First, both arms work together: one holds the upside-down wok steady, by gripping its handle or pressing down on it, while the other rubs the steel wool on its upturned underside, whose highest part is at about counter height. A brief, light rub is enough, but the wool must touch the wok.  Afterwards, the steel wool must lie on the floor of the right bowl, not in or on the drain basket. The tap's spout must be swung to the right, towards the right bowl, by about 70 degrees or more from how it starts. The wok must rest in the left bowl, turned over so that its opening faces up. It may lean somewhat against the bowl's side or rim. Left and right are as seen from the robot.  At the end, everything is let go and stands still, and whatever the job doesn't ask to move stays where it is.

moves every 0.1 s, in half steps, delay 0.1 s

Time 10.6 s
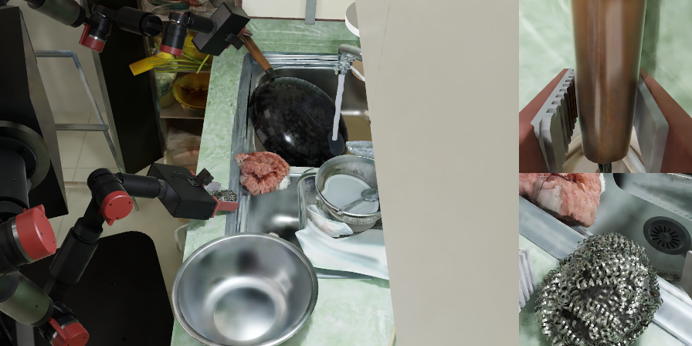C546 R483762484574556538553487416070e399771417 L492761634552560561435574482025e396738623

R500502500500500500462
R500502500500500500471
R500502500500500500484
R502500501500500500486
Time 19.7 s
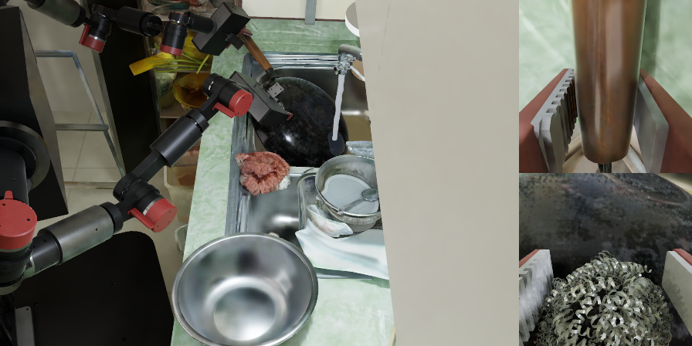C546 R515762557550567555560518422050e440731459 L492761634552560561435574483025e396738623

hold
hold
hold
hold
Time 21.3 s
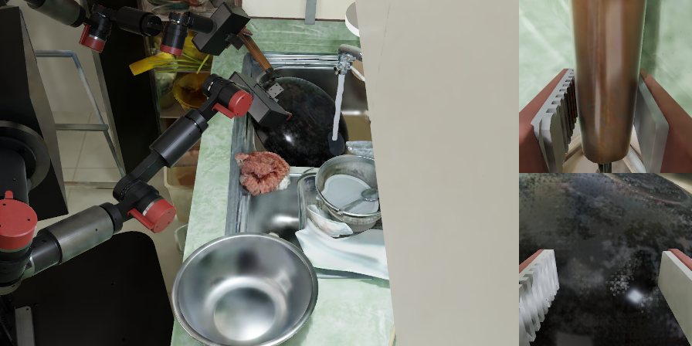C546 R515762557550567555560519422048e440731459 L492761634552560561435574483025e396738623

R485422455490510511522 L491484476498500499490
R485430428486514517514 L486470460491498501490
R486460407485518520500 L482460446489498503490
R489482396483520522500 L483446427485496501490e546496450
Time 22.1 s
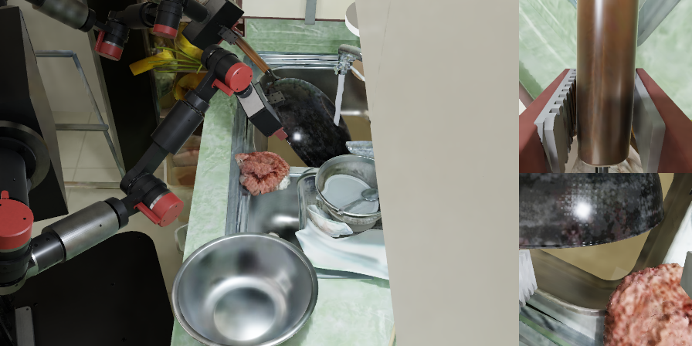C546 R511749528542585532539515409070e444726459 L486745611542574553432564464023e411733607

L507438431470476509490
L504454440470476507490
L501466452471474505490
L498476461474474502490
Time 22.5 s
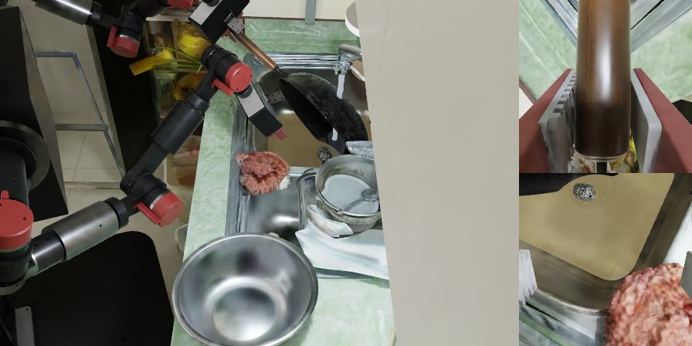C546 R511749528542585532539515409070e444726459 L487735597528587541437548439021e423719592

L496482467477476501490
L497488478483482501490
L499492485490490499490
L500496494
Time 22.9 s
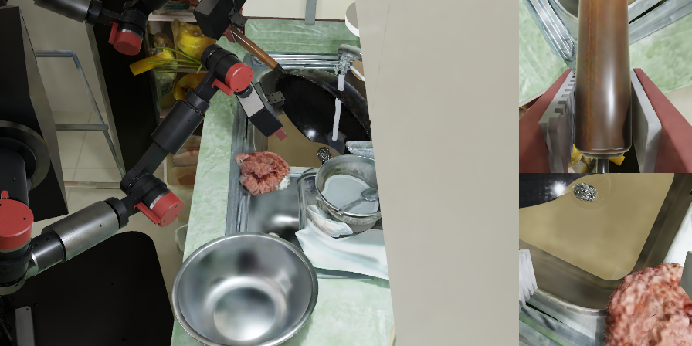C546 R511749528542585532539515409070e444726459 L486732591521593531448537423021e426714586

hold
hold
hold
R508502488498486493500 L499500497497496501490
R516504476498472487500 L496500492493492502490
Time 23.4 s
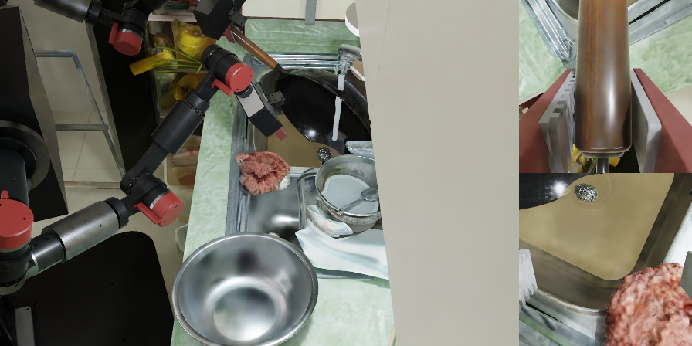C546 R511748528542584533542514410070e444727459 L486731591521593530449536422021e426713585

R522506471499468485500 L490502484489486501490
R522508471498468487500 L488504479487482500490
R521508469500470487500 L488504473487478502490
R520506471500470487500 L488506471485478501490
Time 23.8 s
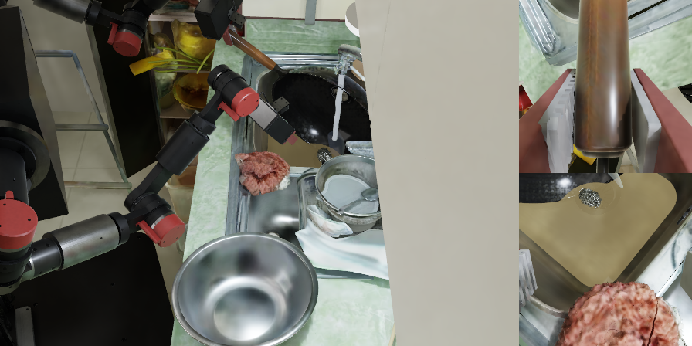C546 R515749522542581542563507423070e446734453 L484732588517595525461530413021e427713582

R522508471498468487500 L487506469483480501490
R522508471499468485500 L487508469483480501490
R512504481501484492500e500514487 L486510464484480499490
R504502493e492502506 L488512460482482498490
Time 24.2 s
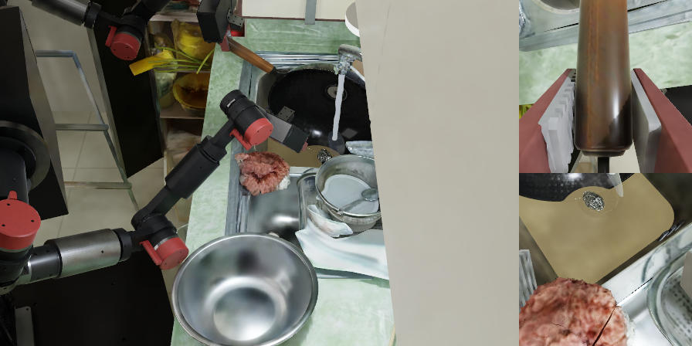C546 R519751516539577550579499439070e449740446 L481733582514598516479519404021e427713577

L489512455484484497490
L488512446487488496490
L489514442487490496490
L491512443489492496490
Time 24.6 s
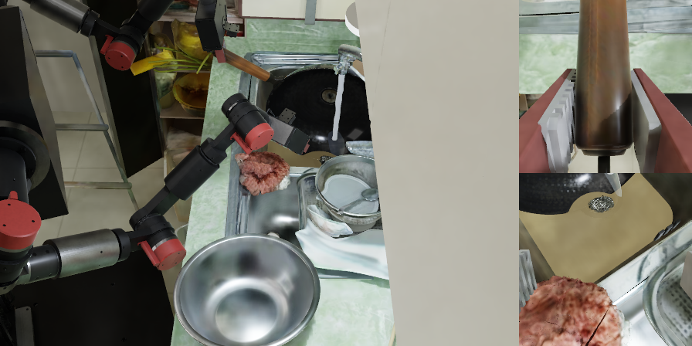C546 R519751516539577551580500439070e448740446 L479735572515599507494508400021e426717569

L491512443485490495490
L492514445478490495490
L493514456478490497490
L493514462479492500490
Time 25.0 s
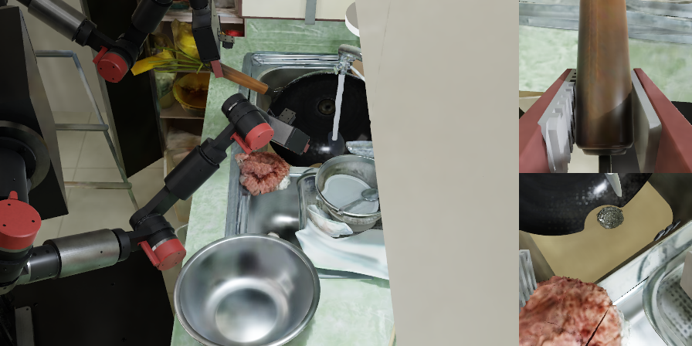C546 R519751516539577551580500439070e448740446 L477737561519598496506495400021e423721562

L496512473484496499490e494516500
L498510480488500498490e494516511
Re493496508 L499506491496504499490
Re493496508
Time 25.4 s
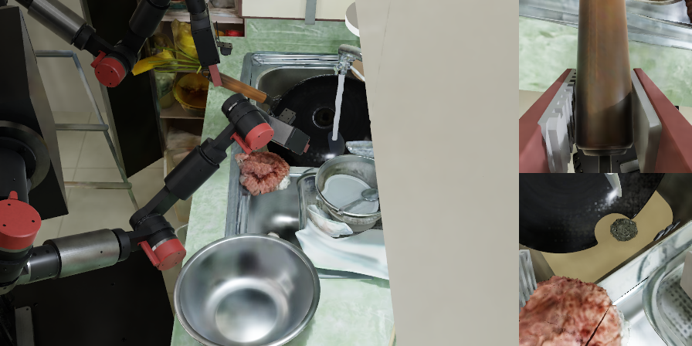C546 R519751516539577551580499439070e448740446 L476740556520597486512483402021e422724561

hold
hold
hold
hold
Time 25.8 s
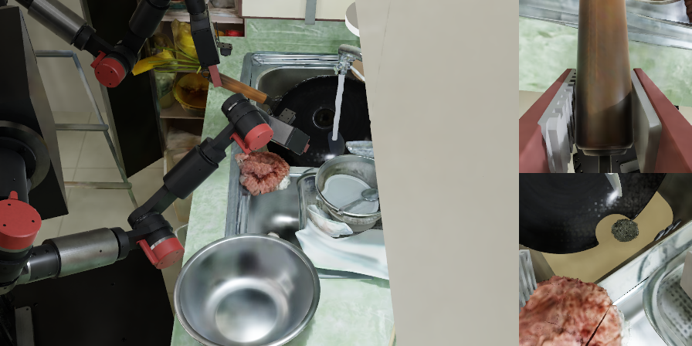C546 R519751516539577551580499440070e447740447 L476740556520597486511483402021e422724561

hold
hold
hold
hold
L499500491499502502490
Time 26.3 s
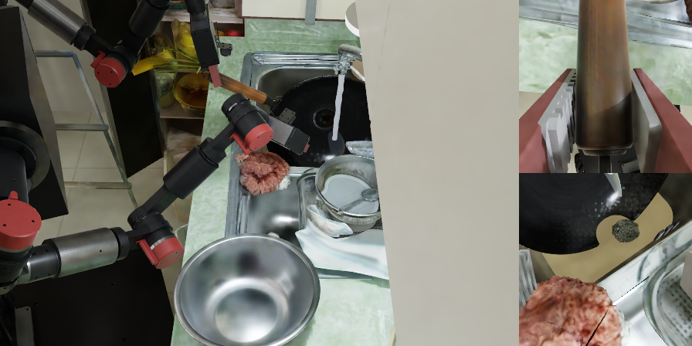C546 R519751516539577551580500439070e447740447 L476740556520597486510484402021e422724561

L497500482497506501490
L498504487493508502490
L498510493486510504490
L500514506480502504490e500514534
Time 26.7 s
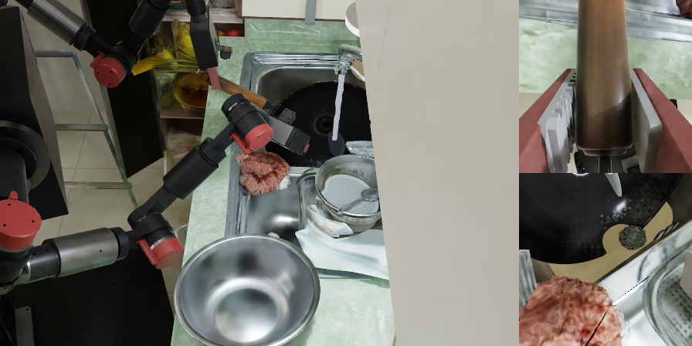C546 R519751516539577551580500439070e447740447 L476740553518597481506480402022e422725561

L500516519478494503490e496520539
L498516520479492501490
L496516513479490501490
L497518510479490501490
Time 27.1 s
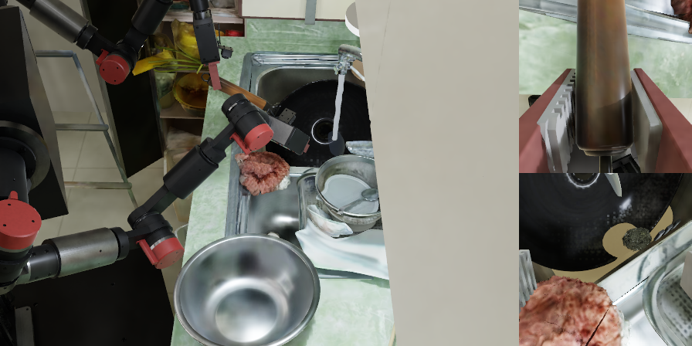C546 R519751516539577551580500439070e447740447 L476744557517593467511465407022e421728566

L497516510479490501490
L497516510476490503490
L497516510476490503490e488522517
L497516510479490501490e488524519
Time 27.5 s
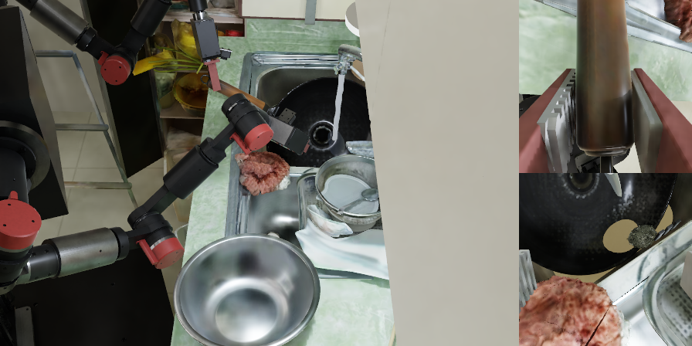C546 R519751516539577551580500439070e447740447 L475747559519586453519450416022e419732567

L496516511479488501490
L498516512480488502490
L499514510480490502490
L499510508485492501490
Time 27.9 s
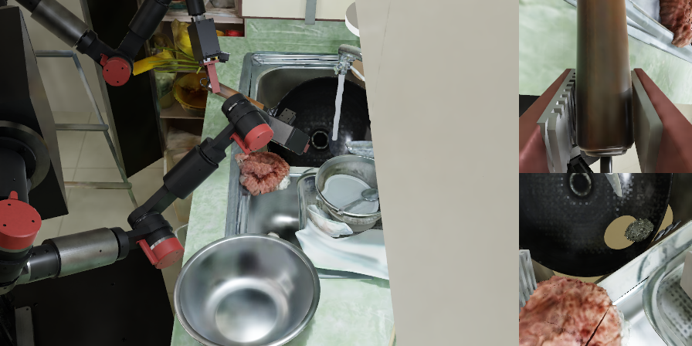C546 R519751516539577551580500439070e447740447 L474751561522578441525437426022e416736570

L498506506491494503490
L499502502495496503490
hold
hold
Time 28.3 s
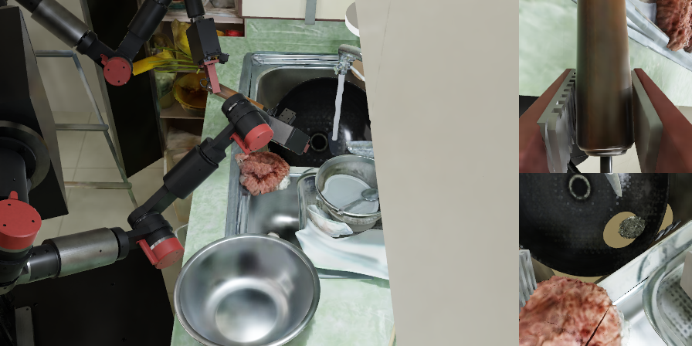C546 R519751516539577551580500439070e447740447 L474752561523574437528433431022e415737570

hold
L498500508496494505490
L495500515492490512490
L491496529491494510490
L487494540491500508490
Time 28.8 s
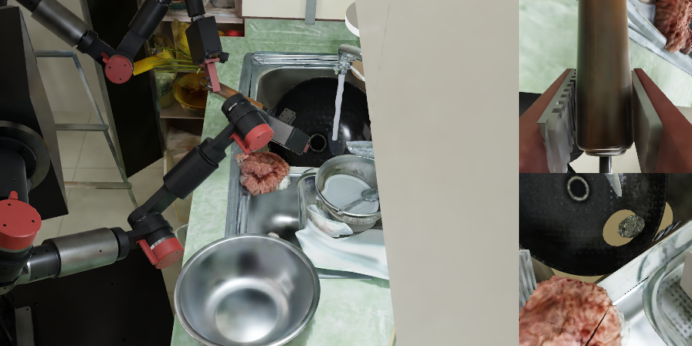C546 R519751516539577551580500439070e447740447 L473752563522573435532431434022e416736572

L485496546490502505490
L487496542490502505490
L490498532491500503490
L493498523489498501490
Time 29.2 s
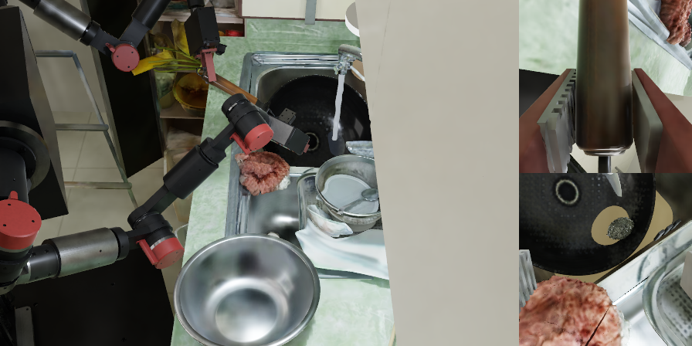C546 R519751516539577551580500439070e447740447 L471751572518568429534428439022e417735579

L494502513490496497490
L494506504491496495490
L494510500492496491490e480528504
Re493496510 L494510500492498487490e478532503
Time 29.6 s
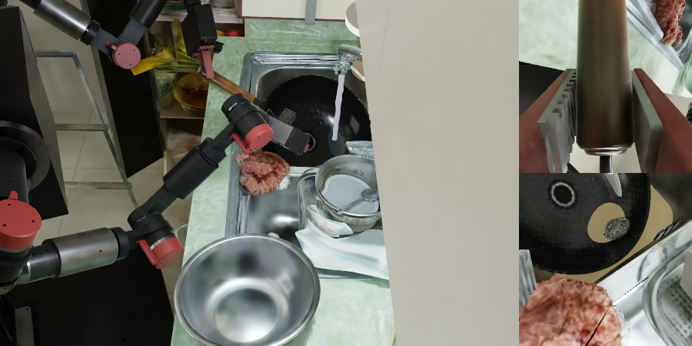C546 R519751516539577551580500439070e447740447 L469751574522563425534423446022e415737581

Re493496510 L491514501495500484490
L491518501498502480490
L491518501498502480490
L491518501495502482490
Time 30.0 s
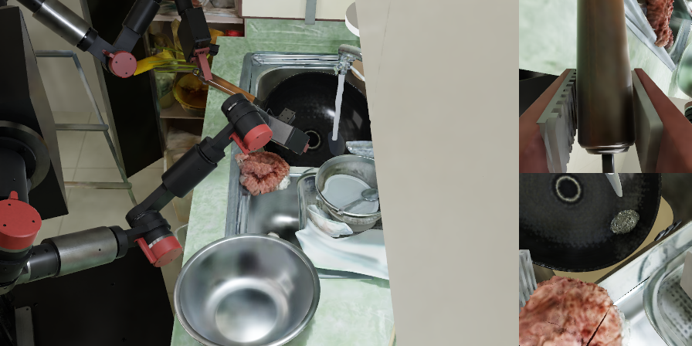C546 R519751516539577551580499440070e446740448 L468754574530557423525418449022e411743580

L492520499495500482490
L492520499498500480490
R510508520503502497500 L492520499500502481490
R521516538509504492500 L494518500499502483490
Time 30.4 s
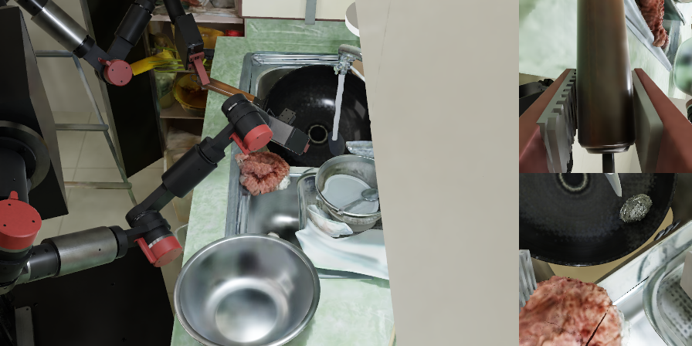C546 R520751517540576551579499439070e446740448 L467758574538550422514414451022e406748578

R521522545511504491500 L496516501499502485490
R521520545511506493500 L496514501498502487490
R523522545509506492500 L496512501499500489490
R523520545509506490500 L496512501499500489490
